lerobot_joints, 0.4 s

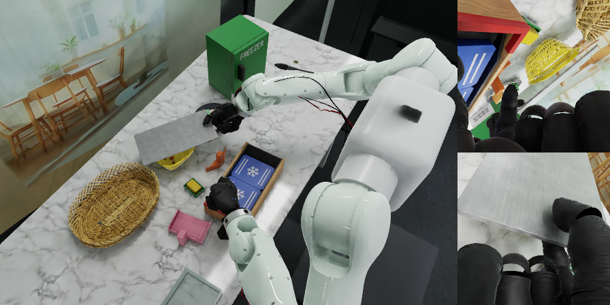R joints -60 -57 40 -89 106 21 -54, 537 -67 117, 84 54 -5, 3 5 100, 3, tips 14 -135 192, 6 -149 183, -10 -130 105, 7 -131 92, 23 -123 99. L joints 117 -42 -66 -119 97 8 6, 332 131 95, 37 -18 -91, 82 -41 41, 57, tips -43 109 208, -43 183 193, -21 130 100, -12 126 86, 11 123 92. Camera 24 545 1079, 32 -48 -82, -83 -55 0
{"right_j1.pos": -60.1, "right_j2.pos": -57.4, "right_j3.pos": 40.1, "right_j4.pos": -89.3, "right_j5.pos": 105.8, "right_j6.pos": 20.9, "right_j7.pos": -53.6, "right_grip.pos": 3, "right_thumb_x.pos": 14.1, "right_thumb_y.pos": -134.9, "right_thumb_z.pos": 192.3, "right_index_x.pos": 6.1, "right_index_y.pos": -149.0, "right_index_z.pos": 183.0, "right_middle_x.pos": -9.5, "right_middle_y.pos": -130.2, "right_middle_z.pos": 105.4, "right_ring_x.pos": 6.8, "right_ring_y.pos": -131.2, "right_ring_z.pos": 92.5, "right_little_x.pos": 23.3, "right_little_y.pos": -123.2, "right_little_z.pos": 99.1, "left_j1.pos": 117.1, "left_j2.pos": -41.7, "left_j3.pos": -66.0, "left_j4.pos": -118.6, "left_j5.pos": 96.5, "left_j6.pos": 8.0, "left_j7.pos": 6.1, "left_grip.pos": 61, "left_thumb_x.pos": -42.7, "left_thumb_y.pos": 108.7, "left_thumb_z.pos": 208.2, "left_index_x.pos": -42.9, "left_index_y.pos": 183.3, "left_index_z.pos": 192.9, "left_middle_x.pos": -20.7, "left_middle_y.pos": 129.5, "left_middle_z.pos": 99.8, "left_ring_x.pos": -11.7, "left_ring_y.pos": 125.7, "left_ring_z.pos": 85.6, "left_little_x.pos": 10.8, "left_little_y.pos": 122.6, "left_little_z.pos": 91.9}

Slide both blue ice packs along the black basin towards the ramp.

{"right_j1.pos": -61.1, "right_j2.pos": -60.5, "right_j3.pos": 38.6, "right_j4.pos": -83.5, "right_j5.pos": 102.5, "right_j6.pos": 18.2, "right_j7.pos": -46.5, "right_grip.pos": 0, "right_thumb_x.pos": 13.8, "right_thumb_y.pos": -135.2, "right_thumb_z.pos": 192.3, "right_index_x.pos": 6.0, "right_index_y.pos": -149.1, "right_index_z.pos": 183.1, "right_middle_x.pos": -9.5, "right_middle_y.pos": -130.3, "right_middle_z.pos": 105.4, "right_ring_x.pos": 6.8, "right_ring_y.pos": -131.2, "right_ring_z.pos": 92.5, "right_little_x.pos": 23.3, "right_little_y.pos": -123.2, "right_little_z.pos": 99.1, "left_j1.pos": 117.1, "left_j2.pos": -43.0, "left_j3.pos": -65.1, "left_j4.pos": -116.6, "left_j5.pos": 97.8, "left_j6.pos": 9.2, "left_j7.pos": 6.9, "left_grip.pos": 63, "left_thumb_x.pos": -42.1, "left_thumb_y.pos": 108.3, "left_thumb_z.pos": 208.3, "left_index_x.pos": -42.8, "left_index_y.pos": 183.2, "left_index_z.pos": 192.9, "left_middle_x.pos": -20.7, "left_middle_y.pos": 129.5, "left_middle_z.pos": 99.8, "left_ring_x.pos": -11.7, "left_ring_y.pos": 125.7, "left_ring_z.pos": 85.6, "left_little_x.pos": 10.7, "left_little_y.pos": 122.6, "left_little_z.pos": 91.9}
